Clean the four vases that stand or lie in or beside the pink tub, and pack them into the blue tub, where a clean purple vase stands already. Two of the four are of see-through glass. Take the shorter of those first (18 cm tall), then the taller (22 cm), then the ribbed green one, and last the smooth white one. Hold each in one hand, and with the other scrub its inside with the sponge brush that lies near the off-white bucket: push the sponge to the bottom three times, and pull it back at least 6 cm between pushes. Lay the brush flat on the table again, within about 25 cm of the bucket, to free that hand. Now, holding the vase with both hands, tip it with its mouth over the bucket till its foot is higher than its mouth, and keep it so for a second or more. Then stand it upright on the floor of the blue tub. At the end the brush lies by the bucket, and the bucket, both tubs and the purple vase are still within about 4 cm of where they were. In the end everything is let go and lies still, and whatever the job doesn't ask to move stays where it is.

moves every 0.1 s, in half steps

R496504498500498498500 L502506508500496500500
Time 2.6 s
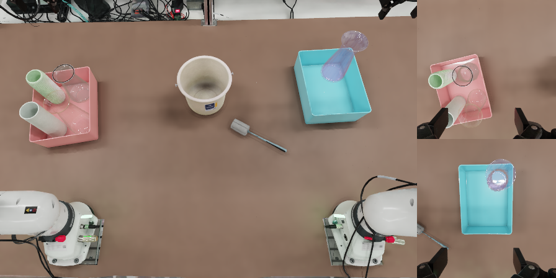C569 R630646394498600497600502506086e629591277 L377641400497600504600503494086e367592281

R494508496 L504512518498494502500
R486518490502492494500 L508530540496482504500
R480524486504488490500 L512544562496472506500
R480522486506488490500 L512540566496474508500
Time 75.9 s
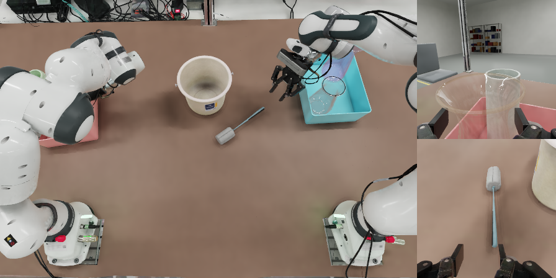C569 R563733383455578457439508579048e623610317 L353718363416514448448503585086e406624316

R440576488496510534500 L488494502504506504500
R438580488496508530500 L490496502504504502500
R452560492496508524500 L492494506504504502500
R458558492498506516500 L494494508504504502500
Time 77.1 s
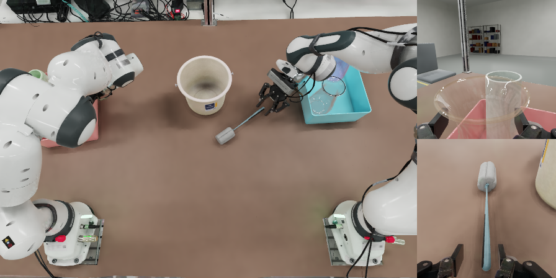C569 R552754377443569456440502580048e624622329 L351718361415514449449501586086e408624314

R478526502500506506500 L498498512
R476528502500506506500 L498498512
R476528502502506506500 L500498512
R478524504502506506500 L500498512
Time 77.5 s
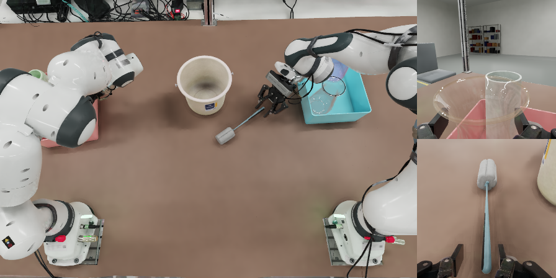C569 R551757376443570456440502580048e623623329 L351718361415514449449501586086e408624314

R480518506502506506500 L500498512e522508488
R484514506500506506500 L500498512e522508488
R484510508500506508500 L500496512
R484510508500506508500 L500496512
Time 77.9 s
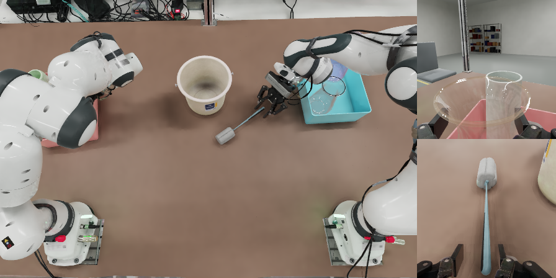C569 R551758376443570456440502580048e623624330 L351718361415514449449501586086e408623314

R484510508500506508500 L500498512
R484510508500506506500 L500498514
R486510508500506506500 L500500514
R488510506500504506500 L500498514
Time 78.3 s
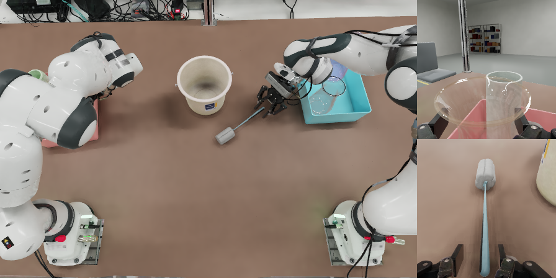C569 R550758376442569456441501580048e623624330 L351718361415514449449501586086e409623313

R490508506502504504500 L500498514
R490508506 L500498514
R490506506 L500498514
R490506506 L500498514
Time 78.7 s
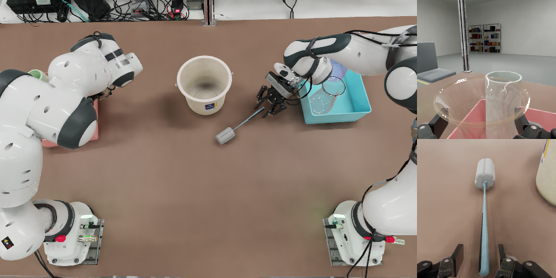C569 R550758376442569456441501580048e623624330 L351718361415515449449500586086e409623313

R490506506 L500500512
R490506506 L500502510
R490506506 L500504506
R490506504 L498504504
